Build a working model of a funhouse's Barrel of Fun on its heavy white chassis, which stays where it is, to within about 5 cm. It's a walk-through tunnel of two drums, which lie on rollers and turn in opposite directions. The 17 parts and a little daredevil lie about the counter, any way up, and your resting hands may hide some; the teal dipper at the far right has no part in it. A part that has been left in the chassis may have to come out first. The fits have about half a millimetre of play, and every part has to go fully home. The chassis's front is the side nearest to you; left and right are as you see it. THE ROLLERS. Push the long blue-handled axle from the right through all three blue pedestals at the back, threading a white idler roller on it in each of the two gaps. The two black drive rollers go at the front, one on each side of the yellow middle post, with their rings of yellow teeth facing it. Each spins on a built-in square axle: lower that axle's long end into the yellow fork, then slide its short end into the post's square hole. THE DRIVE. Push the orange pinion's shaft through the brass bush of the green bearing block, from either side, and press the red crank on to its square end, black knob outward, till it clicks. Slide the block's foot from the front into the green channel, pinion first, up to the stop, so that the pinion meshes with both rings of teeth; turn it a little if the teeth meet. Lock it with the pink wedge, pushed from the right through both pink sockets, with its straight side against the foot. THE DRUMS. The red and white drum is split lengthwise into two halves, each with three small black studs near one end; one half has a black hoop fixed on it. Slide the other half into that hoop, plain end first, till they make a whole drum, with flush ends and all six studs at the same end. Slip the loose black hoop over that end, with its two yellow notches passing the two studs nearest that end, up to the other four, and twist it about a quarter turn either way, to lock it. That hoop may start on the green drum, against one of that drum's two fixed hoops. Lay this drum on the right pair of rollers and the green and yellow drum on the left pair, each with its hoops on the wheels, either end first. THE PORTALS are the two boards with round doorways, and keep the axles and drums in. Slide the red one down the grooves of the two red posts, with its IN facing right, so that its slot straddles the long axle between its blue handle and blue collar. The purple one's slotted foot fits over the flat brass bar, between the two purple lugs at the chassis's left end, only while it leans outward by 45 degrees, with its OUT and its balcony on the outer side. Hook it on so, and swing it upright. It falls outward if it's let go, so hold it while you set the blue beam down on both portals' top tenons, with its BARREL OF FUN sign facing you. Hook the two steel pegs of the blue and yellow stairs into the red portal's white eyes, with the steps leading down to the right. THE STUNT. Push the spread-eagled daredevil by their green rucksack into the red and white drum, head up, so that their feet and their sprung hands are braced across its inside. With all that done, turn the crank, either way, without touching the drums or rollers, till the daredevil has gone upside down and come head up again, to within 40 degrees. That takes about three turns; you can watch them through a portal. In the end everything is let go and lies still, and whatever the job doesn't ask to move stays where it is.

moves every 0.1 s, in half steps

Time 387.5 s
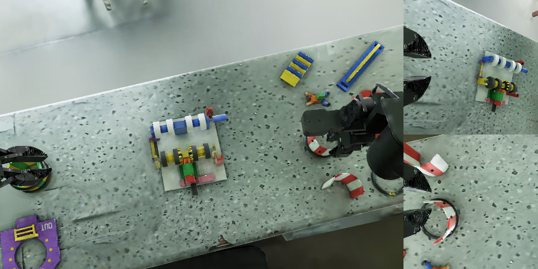C572 R583728315499600501493499600025e630650247 L415706298552582523541500409026e372644199

R516500504
R512500501
R506500501
hold
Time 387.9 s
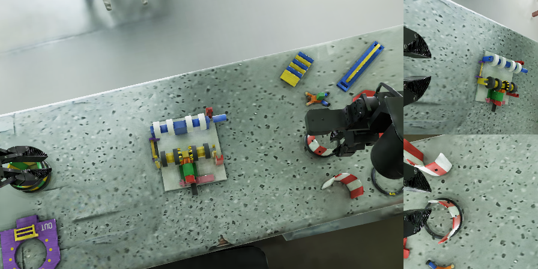C572 R585728315500600501493499600025e630650247 L415706298552582523541500409026e372644199

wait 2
R498522500498502498500
R498540502
R494546495
R498538498
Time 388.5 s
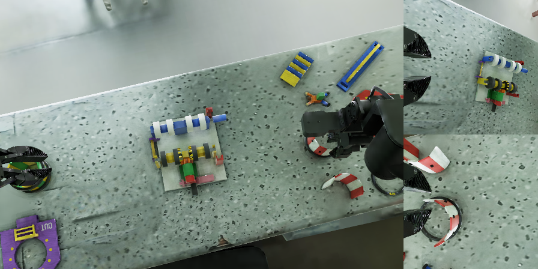C572 R584734316501600500494500600025e629653248 L415706298552582523541500409026e372644199

R498530498498502500500
R498518498
R500514498
R500516500
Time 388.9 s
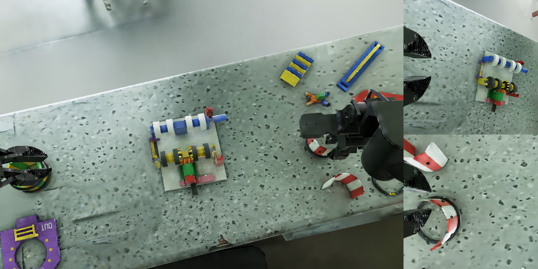C572 R585738316501600500495500600025e629654249 L415706298552582523541500409026e372644199

R498518498
R496518498
R498518498
R498516498
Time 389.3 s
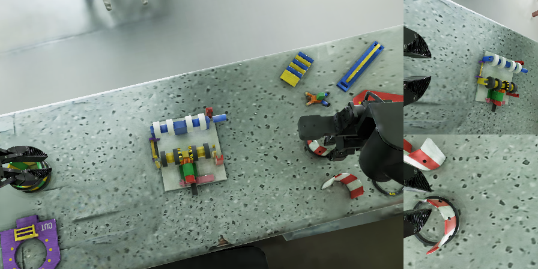C572 R585741316501600500495500600025e628655249 L415706298552582523541500409026e372644199

R498510498
R498504500
hold
hold
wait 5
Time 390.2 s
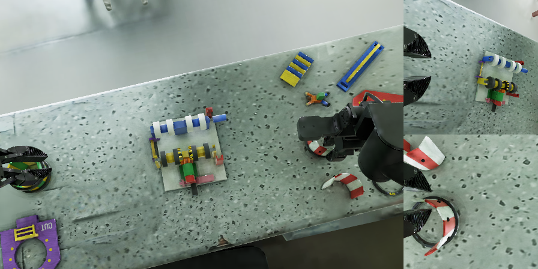C572 R584742315501600500495500600025e628656249 L415706298552582523541500409026e372644199

R498500500500500500476
R500500500500500500476
R500500500500500500484
hold
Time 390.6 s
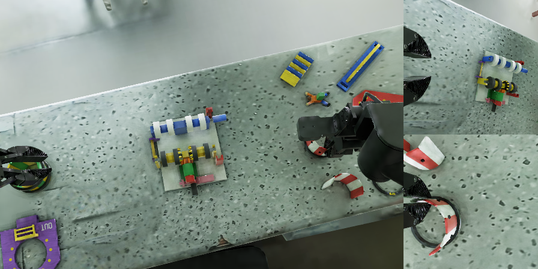C572 R584742315501600500495500600005e628656249 L415706298552582523541500409026e372644199

hold
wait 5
R500474500
R500450500
R501436506
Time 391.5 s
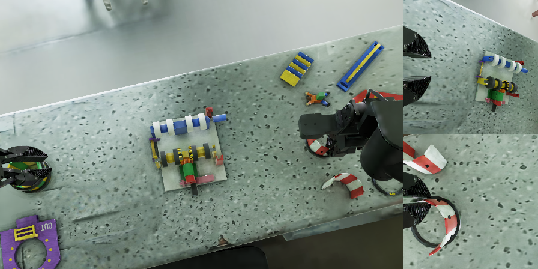C572 R584736315501600498495502600005e629654249 L415706298552582523541500409026e372644199

R501434506
R500460504
R499484506
R500498500
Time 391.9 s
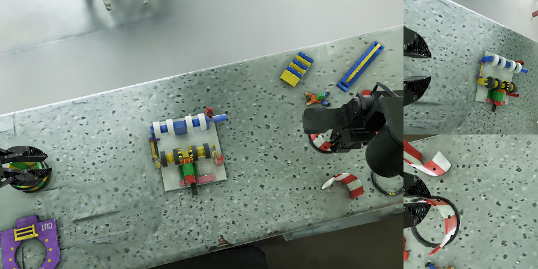C572 R584729315501600499495501600005e629651248 L415706298552582523541500409026e372644199

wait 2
R495456493
R487412487502504500496
R483390492504504500496
R481390490504504500496
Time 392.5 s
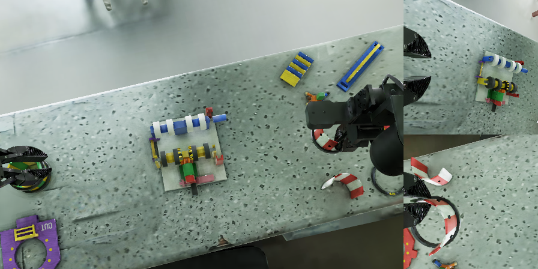C572 R582713312501600498498502600005e630648248 L415706298552582523541500409026e372644199

R481390490
R479390490504504500496
R480416496
R486436499
